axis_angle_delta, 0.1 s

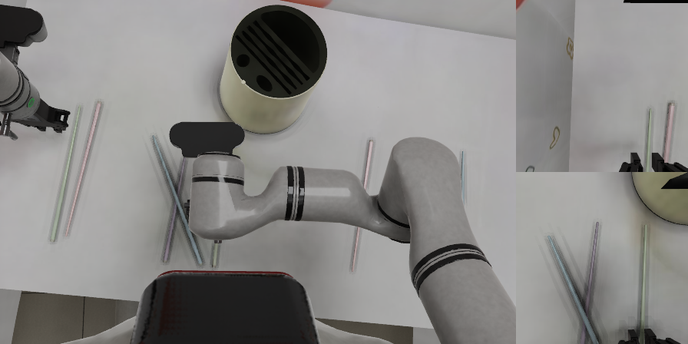R 203 2 33, 1 0 -100, 0 -100 0, 13. L 337 271 69, -1 0 -100, -9 -100 0, 19. Camera 144 11 905, 14 -9 -99, 0 -100 9

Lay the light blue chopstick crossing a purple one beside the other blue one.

right position: -2.5 2.7 0.3; rotation: 0.00 0.01 1.00 12.9; gripper: 1.3
left position: 0.0 0.0 0.0; rotation: -0.88 0.08 -0.46 0.1; gripper: 1.9
